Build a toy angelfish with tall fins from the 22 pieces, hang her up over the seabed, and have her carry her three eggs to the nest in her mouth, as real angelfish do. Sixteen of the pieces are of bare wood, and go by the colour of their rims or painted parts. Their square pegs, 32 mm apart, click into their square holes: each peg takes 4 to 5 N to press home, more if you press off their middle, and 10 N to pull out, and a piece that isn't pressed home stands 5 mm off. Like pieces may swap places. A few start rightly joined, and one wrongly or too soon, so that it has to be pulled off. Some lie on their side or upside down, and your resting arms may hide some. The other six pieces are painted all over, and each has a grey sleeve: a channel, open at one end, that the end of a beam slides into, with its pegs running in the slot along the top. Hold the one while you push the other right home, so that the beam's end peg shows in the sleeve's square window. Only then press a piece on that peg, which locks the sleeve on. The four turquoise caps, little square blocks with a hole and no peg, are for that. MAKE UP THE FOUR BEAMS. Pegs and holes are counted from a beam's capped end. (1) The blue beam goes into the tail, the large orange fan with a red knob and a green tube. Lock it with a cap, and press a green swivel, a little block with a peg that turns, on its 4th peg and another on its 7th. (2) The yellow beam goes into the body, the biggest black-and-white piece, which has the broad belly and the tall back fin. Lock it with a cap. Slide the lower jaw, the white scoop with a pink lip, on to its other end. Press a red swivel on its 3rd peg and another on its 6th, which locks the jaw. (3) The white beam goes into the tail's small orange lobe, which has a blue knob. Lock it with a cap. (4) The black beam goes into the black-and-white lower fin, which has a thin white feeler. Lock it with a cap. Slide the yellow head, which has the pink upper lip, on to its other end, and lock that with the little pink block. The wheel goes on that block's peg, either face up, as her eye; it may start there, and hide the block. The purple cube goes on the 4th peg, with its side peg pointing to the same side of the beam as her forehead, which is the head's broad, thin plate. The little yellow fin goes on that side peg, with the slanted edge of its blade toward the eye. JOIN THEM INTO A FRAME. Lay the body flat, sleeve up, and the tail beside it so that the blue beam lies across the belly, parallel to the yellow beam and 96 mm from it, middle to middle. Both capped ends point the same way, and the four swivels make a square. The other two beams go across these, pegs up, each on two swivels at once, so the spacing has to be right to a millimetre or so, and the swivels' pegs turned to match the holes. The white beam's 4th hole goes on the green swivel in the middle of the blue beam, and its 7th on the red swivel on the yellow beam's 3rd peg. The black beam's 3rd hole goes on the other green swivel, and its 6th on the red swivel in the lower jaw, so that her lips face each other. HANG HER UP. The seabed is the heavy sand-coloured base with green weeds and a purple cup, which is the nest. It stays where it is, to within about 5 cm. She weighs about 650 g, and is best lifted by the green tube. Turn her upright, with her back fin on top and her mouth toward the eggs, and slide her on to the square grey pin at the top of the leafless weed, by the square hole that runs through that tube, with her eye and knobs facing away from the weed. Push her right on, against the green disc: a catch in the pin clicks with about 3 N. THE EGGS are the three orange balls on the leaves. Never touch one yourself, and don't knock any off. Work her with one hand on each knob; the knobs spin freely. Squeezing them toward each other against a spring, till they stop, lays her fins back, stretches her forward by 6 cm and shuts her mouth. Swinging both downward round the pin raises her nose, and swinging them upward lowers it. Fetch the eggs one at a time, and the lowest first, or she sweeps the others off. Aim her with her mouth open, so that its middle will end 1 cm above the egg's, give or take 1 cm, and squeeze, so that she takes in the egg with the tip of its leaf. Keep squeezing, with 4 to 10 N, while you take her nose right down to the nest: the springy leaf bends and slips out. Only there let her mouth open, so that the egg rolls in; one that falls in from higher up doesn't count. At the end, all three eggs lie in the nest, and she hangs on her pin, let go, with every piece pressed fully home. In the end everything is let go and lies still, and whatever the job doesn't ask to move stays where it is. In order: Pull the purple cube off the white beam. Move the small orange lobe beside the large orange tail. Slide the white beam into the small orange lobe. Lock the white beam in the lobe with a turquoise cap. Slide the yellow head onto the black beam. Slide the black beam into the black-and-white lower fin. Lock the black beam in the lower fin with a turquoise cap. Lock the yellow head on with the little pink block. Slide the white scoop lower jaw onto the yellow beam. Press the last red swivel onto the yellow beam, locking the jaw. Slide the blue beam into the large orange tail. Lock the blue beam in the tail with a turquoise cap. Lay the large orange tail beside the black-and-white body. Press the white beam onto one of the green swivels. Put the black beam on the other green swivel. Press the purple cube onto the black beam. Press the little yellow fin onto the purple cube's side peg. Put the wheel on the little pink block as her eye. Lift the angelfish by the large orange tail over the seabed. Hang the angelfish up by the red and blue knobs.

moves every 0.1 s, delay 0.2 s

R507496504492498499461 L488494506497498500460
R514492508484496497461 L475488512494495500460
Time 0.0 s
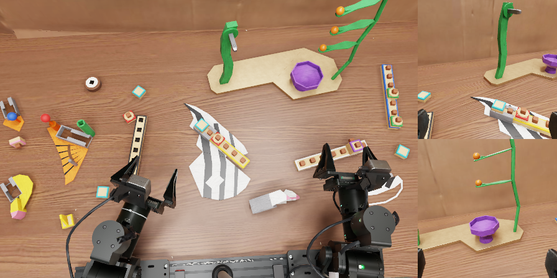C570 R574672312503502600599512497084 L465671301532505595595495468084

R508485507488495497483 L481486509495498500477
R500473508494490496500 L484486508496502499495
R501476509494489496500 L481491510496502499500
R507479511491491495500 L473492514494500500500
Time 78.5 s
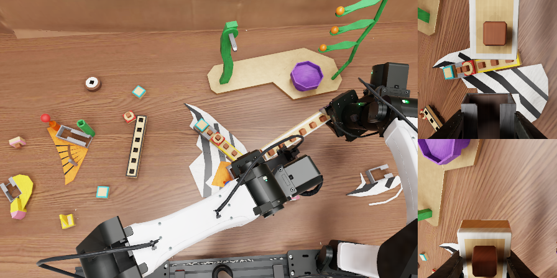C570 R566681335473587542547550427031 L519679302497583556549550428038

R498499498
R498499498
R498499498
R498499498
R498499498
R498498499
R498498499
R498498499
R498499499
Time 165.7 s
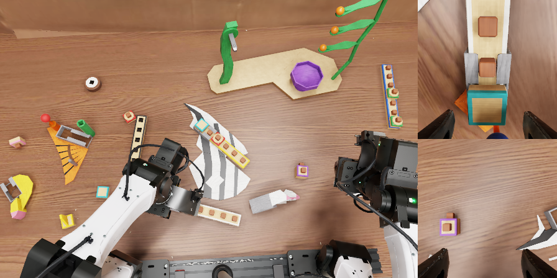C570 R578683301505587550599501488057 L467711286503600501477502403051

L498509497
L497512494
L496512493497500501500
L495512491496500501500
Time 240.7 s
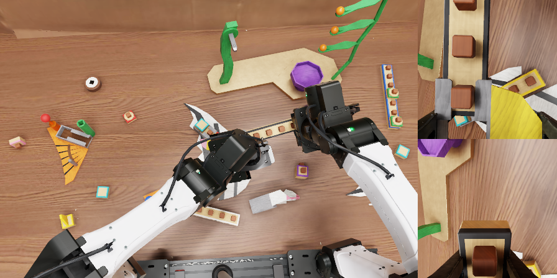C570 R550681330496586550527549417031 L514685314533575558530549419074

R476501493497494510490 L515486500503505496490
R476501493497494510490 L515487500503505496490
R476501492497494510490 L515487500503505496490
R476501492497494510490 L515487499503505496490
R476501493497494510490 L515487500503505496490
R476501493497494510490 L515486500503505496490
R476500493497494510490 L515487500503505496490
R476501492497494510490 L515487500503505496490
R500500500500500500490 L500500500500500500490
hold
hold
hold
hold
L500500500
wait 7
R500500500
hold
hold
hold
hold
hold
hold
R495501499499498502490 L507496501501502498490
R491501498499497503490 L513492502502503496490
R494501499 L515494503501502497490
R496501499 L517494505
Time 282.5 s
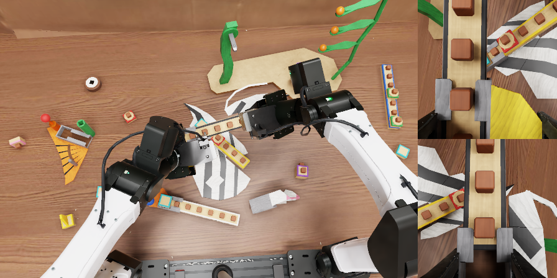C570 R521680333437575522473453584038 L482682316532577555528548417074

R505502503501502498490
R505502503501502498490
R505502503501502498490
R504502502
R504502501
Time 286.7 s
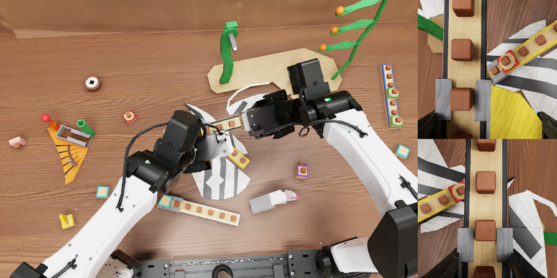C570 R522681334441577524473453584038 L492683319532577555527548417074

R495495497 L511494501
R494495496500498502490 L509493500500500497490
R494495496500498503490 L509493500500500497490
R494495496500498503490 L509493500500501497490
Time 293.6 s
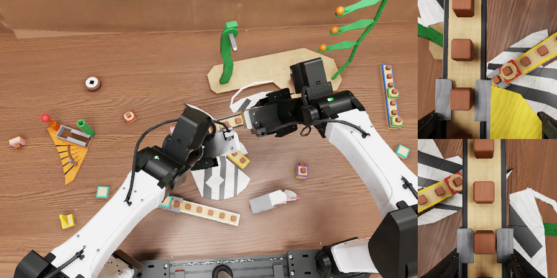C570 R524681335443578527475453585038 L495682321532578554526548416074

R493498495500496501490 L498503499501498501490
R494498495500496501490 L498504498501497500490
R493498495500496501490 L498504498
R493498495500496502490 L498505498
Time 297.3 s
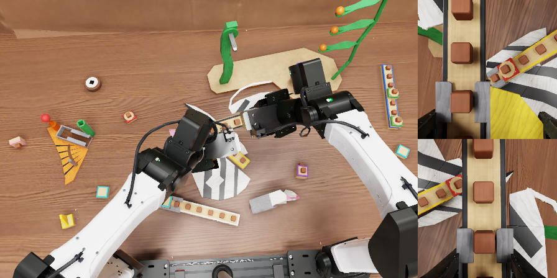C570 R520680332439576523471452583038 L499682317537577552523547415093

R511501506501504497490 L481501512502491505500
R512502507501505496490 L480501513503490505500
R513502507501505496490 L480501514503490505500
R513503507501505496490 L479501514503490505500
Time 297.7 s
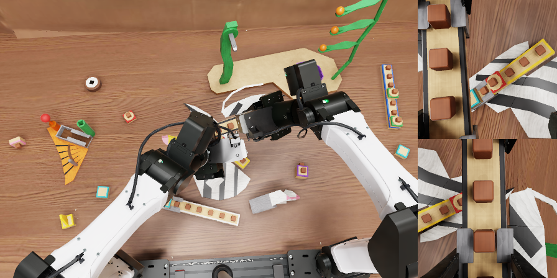C570 R519680332437575522471452583038 L500682317539577551522546414094

R513502507501505496490 L479502514503489506500
R513502507501505496490 L479502514503489506500
R513503507501505496490 L478502514503489506500
R513503507501505496490 L478502514503489506500
R513503507501505496490 L478502514503489506500
R513503507501505496490 L478502514503489506500
R513503507501505496490 L478502514503489506500
R512503507501505496490 L478502514503489506500
R510502505501504496490 L479502514503490506500
R509502505500504497490 L482502512502491505500
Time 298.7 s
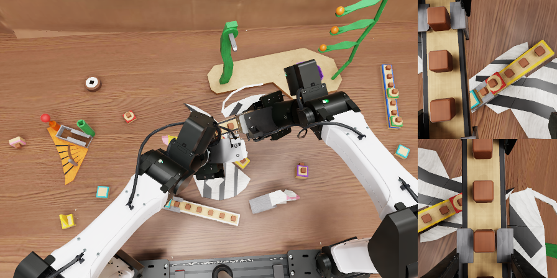C570 R519680332438575522471452583038 L500682317538577551522546414094

R508501504500503498490 L484502510502492504500
R507501504500503498490 L486501508502493504500
R507501503500503498490 L487502508501493504500
R506501503500503498490 L487502508501493503500
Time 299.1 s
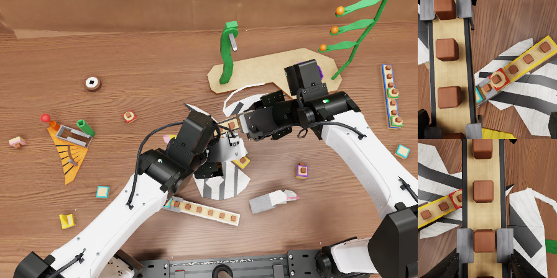C570 R520680332439576523471452583038 L499682318537577552523547415094

R506501503500503498490 L488501507501494503500
R506501503500503498490 L488502507501494503500
R506500503 L488501507501494503500
R506500503 L488501508501494503500
R506500503 L487502508501493503500
R505500503 L487502508501493503500
R505500503 L487501508501493504500
R505500502 L488501508501494504500
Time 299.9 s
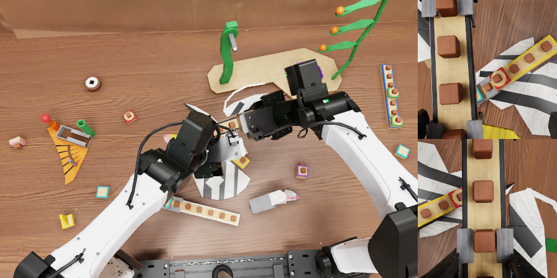C570 R520681333440576523471452583038 L499682318536577553523547415094

R504500502 L488501508501494503500
R504500502 L488501507501494503500
R504500502 L488501507501494503500
R504500502 L488501508501494503500
R504500502 L488501508501494504500
R504500502 L488502508502494504500
R502499501 L488501508502494504500
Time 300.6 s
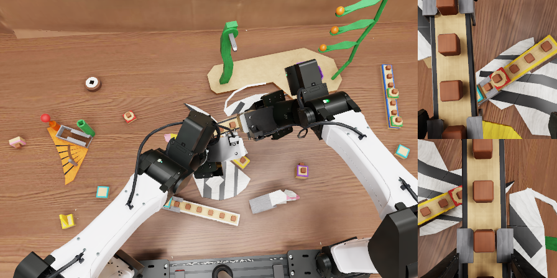C570 R521681333440577524472452583038 L499682318536577553523547415094

L488502507501494503500
L488502507501494503500
L488502507501494503500
L488502507501494503500
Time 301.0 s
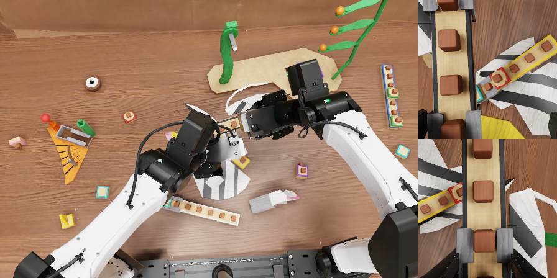C570 R521681333441577525473452583038 L498682318536577552524547415094

L488502507501494503500
L488502507501494504500
L488502507501494504500
L488502508501494503500
L488502507501494503500
L488502507501494503500
L488502507501494504500
L488502508501494504500
L488502508502494504500
L488502507501494503500
L488502507501494503500
L488502507501494503500
L488502507501494503500
L488502507501494503500
L488502507501494504500
L488502507501494504500
L488502508502494503500
L488502507501494503500
L488502507501494503500
L488501507501494503500
L488501507501494503500
L488501507501494504500
L488501508501494504500
L488501508502494503500
L487498509501494503500
L486494511501494503500
L485487508502494503500
L487480505503494503500
L489469501504495502500
L489462497505495501500
L484456497506490497500
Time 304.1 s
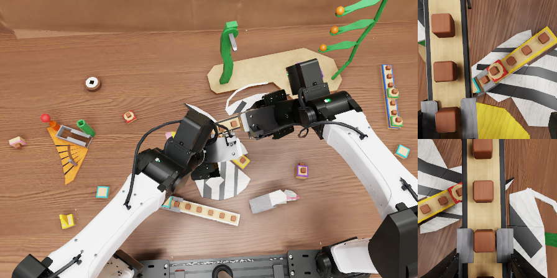C570 R521681333441577525473452584038 L496681316534580550523545414094

L478454496506484494500
R514494500498502499490 L471465497504479493467
R528488501496504498490 L465476500502475493467
R526488503498503498490 L471488503501479496484
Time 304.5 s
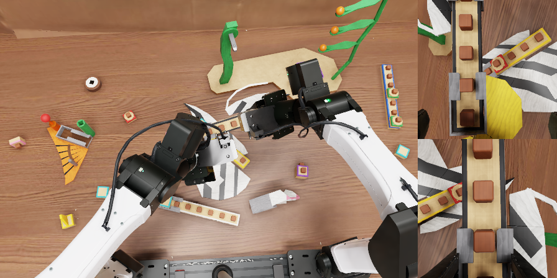C570 R524680332443579523474456586038 L491669310534576555534545417070

R528491504499502499490 L470497503499479497500
R532498500497502498490 L468504501498480498500
R540500500495503498490 L464507498497479498500
R527500502 L471505500498483500500
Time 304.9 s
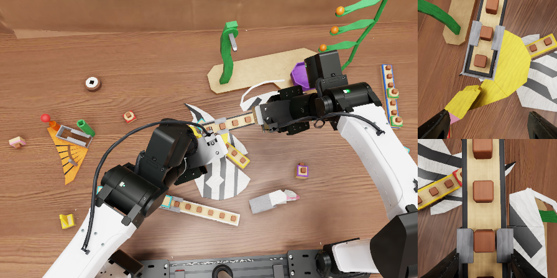C570 R536677333447582524479460589038 L485667309530574560549541423062

R526502503497500499490 L471505500497483500500
R530506501495501500490 L469506500497481500500
R538509501493502499490 L465507498497479499500
R527512502494501500490 L471504499498483499500
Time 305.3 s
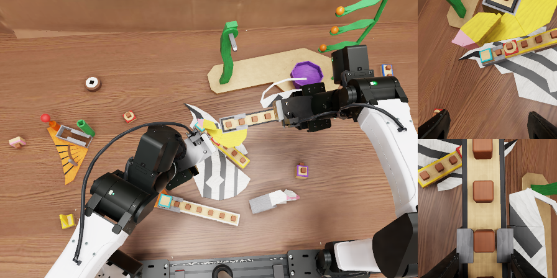C570 R545674334450583525482462591038 L480668308526575560558537428062

R526513503493500500490 L471505499498483499500
R530513501492501501490 L469506498497482499500
R539513503491502501490 L466507496496481499500
R528513502493500501490 L473505498497484500500
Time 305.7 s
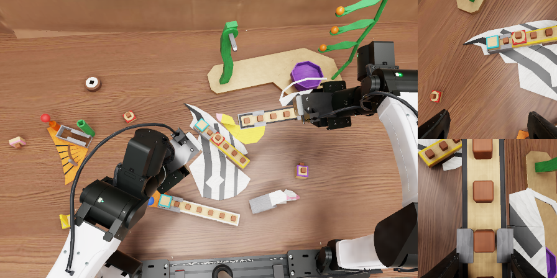C570 R557674334453585523486467594038 L473668306521576561569533435062

R527513503494500501490 L474505498497484499500
R531513501493501501490 L471507496497483499500
R539515502491502501490 L466507495496481499500
R529516502493501501490 L474505496497485499500
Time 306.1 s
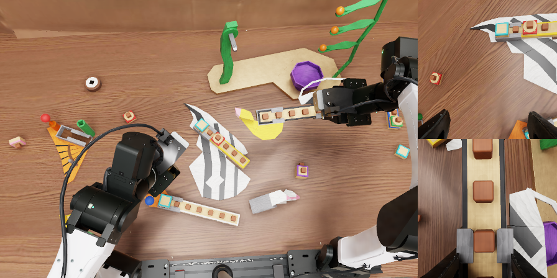C570 R568673335455587521491473596038 L467669305516577562578529444062

R527524502493500502490 L475504496497485499500
R529530500491501502490 L473504494497484498500
R535536500489503502490 L469504493497481497500
R525532499491501502490 L477503496497485498500
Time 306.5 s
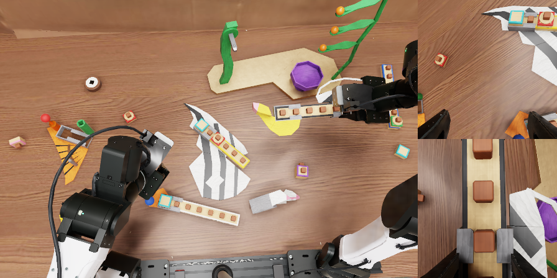C570 R580676336456588518496478598038 L459670303509578562587524456062

R515538497491501502490 L478503495497486498500
R509544497491501503490 L475504494496485497500
R508555496489503504490 L471503493496482497500
R505552491488503504490 L478502494497486498500
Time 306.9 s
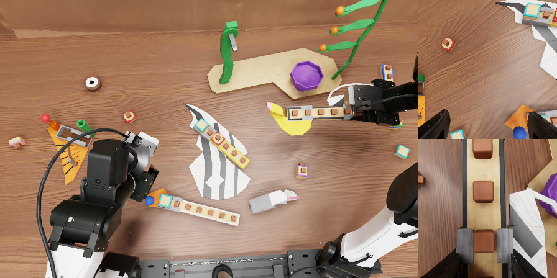C570 R587683338457589517499481598038 L453670301505579561593519467062

R501555488486504505490 L478502494497486497500
R498556489487505505490 L475502493497485497500
R497564488485506506490 L472502492497483496500
R495569485483506507490 L469503491496481496500
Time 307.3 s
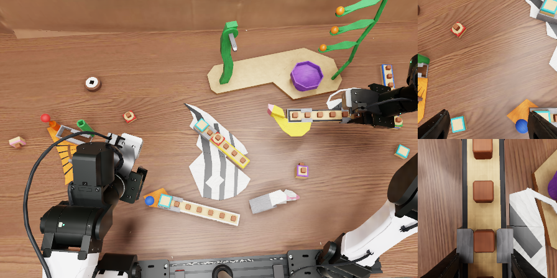C570 R588692339457589515502484599038 L448670299501580560596515478062

R495568485484506507490 L466505490496479495500
R494554484486505506490 L473504492496483496500
R494544483488504505490 L475508491496483495500
R494536484491502505490 L475512491496482495500
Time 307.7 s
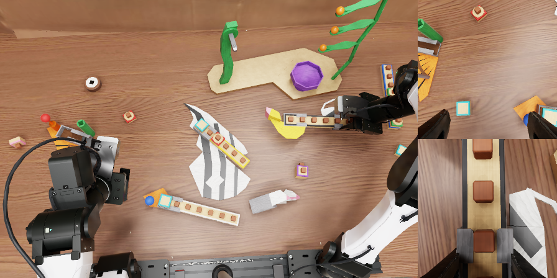C570 R589708339455589510508493599038 L438671296495582557600508497062

R494532485491501504490 L478512491496484496500
R493533483491501505490 L485516493496485496500
R493533484491501504490 L490517496496486496500
R493532483491501505490 L491518497496486497500
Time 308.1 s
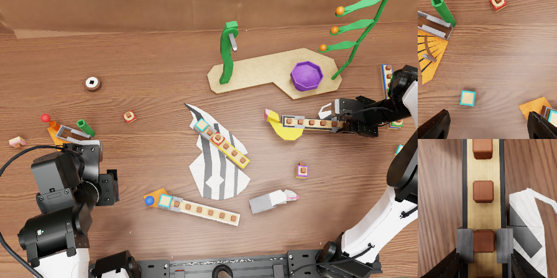C570 R589711339455589510510494599038 L434675294492584554599502510062

R493531482491500505490 L491516498497486498500
R493530483492500504490 L491514498497487499500
R493528483492500504490 L490510497497490501500
R493529483492500504490 L490506498497492502500
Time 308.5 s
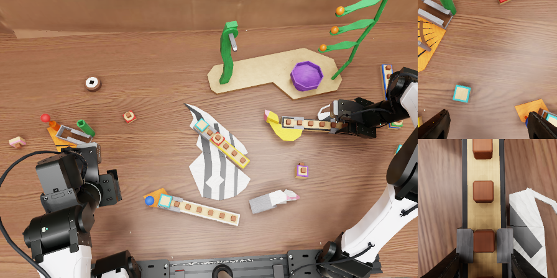C570 R589713340455589510510494599038 L434679294493585553598497519062

R493531482492500504490 L490504498497494503500
R492533482491500505490 L490503498498495503500
R492534481491500505490 L490503498498496504500
R492530482491500505490 L491503498498496504500
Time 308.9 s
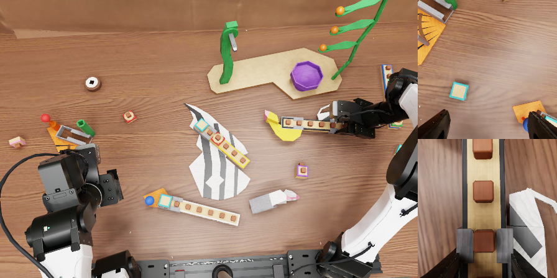C570 R589714340455589510510494599038 L434679294492585552598496521062

R492527482492500504490 L491503498497496504500
R493524482492500504490 L490503498497496504500
R492524482492500504490 L490503499498496504500
R492523482492500504490 L490502499498496504500
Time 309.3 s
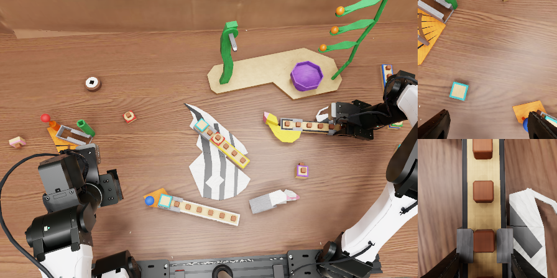C570 R589716340455589510510494599038 L434680294492585552598496521062

R492523482492500504490 L491503498498496504500
R493523482492500504490 L491503498497496504500
R493523482492500504490 L491503498497496504500
R492523482492500504490 L490503498497496504500
R492523483492500504490 L490503498498496504500
R493523483492500504490 L490503498498496504500
R493523483492500504490 L490503498497496504500
R493523483492500504490 L490503498497496504500
R493523483492500504490 L490502498498496504500
R500500500500500500490 L500500500500500500500
R500500500500500500490
R501496502
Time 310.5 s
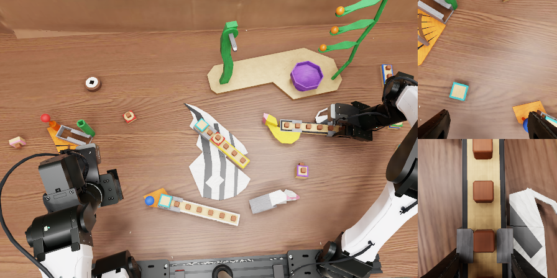C570 R588718338454589508510497599038 L434680294492585552598496521062

R501496503 L497500499
R501496503 L496501499
R501496503 L496501499
R499499499500500500490 L496500499
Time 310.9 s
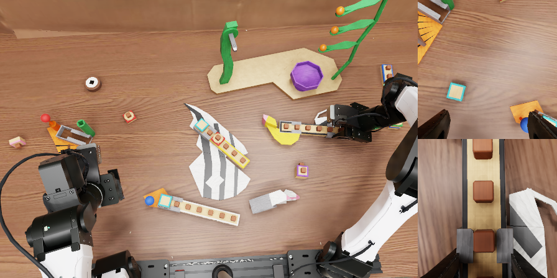C570 R588718338454589508510497599038 L434680294494585553598494520062

R496504491496500502490 L496501499
R495506488495500503490 L496501499
R495506489495500503490 L496501499
R496506490496500503490 L496501499
R496506491496500502490 L496500499
R496506491496500502490 L496501499
R496506491497500502490 L496500499
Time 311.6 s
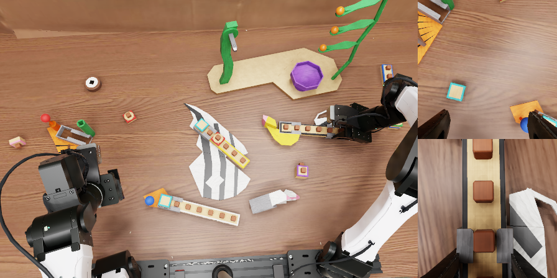C570 R588718337454588506510498599038 L434680294494585553598494520062

R496506492497500502490 L496500499
R496506492497500502490 L496500499
R497505493497500502490 L496500499
R497505493497500502490 L496501499
R497505494497500502490 L496500499
R497505494497500502490 L497500500
R497505494497500502490 L497500500
R497505493497500502490 L497500499
R497505494497500502490 L497500499
R497504494 L497500500
R497504495 L497500500
R498504495 L497500500
R498504495 L497500499
R498504495 L497500499
R498503495 L497500500
R498503495 L497500500
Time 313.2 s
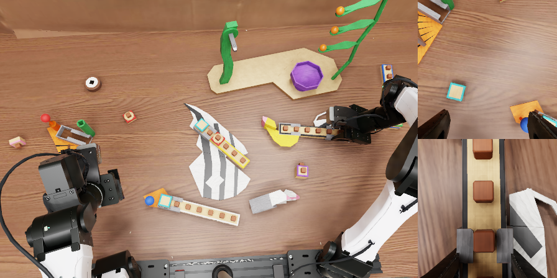C570 R588719337453588505510500599038 L434680294494585553598494520062

R498503496 L497500499
R498503496 L497500499
R498503496 L497500500
R498503496 L497500500
R498503496 L497500499
R498502497 L497500499
R499501498 L497500500
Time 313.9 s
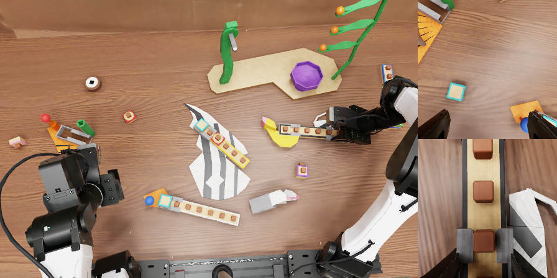C570 R588720336453588504510501599038 L434680294494585553598494520062

L497500500
L497500499
L497500499
R499502500 L497500500
R499504500 L497500500
R499506500 L497500500
R499506500 L497500499
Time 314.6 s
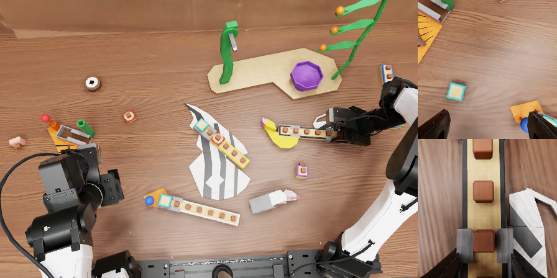C570 R587720335452588503510502599038 L434680294494585553598494520062

R500505501 L497500499
R499505500 L497500500
R499505500 L498500500
R499505500 L498500500
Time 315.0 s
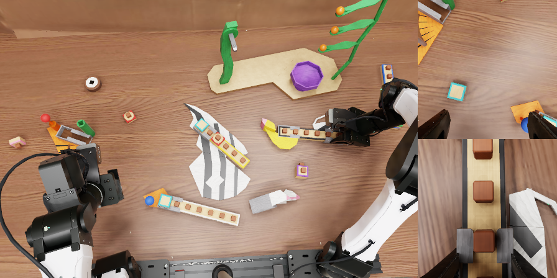C570 R587721335452588503510502599038 L434680294493585552598495521062

R499505500 L498500500
R499505500 L498500500
R499504500
R499503500
R499503500
R500503500
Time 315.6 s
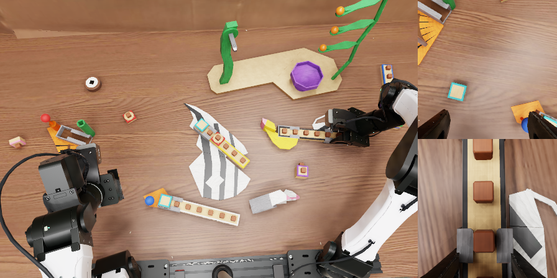C570 R587721335452588503510502599038 L434680294493585552598495521062

R500503500
R499503500
R499503500
R500503500
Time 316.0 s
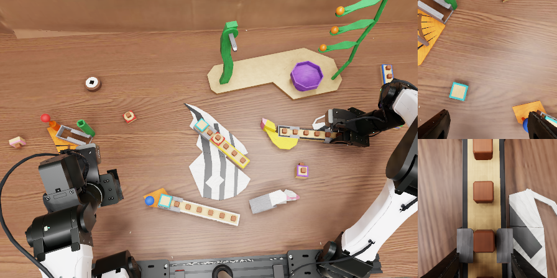C570 R587721335452588503510502599038 L434680294492585552598496521062

R499503500
R499503500
R500503500
R500503500500500500527
R500503500500500500527
R500502500500500500522
R501499502
R501499502
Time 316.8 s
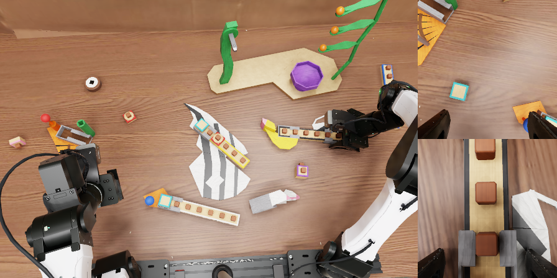C570 R587722335451587503511502599063 L434680294492585552598496521062

R501499502
R501499502
R501499502
R501499502
R502499501
R502499501
R502499501
R502499501
R502499501
R502499501
R502499501
R502499501
R502499501
R502499501
R504476506502500497500
R507454511504500496500
R517437510503505492493
R525426511505509487493
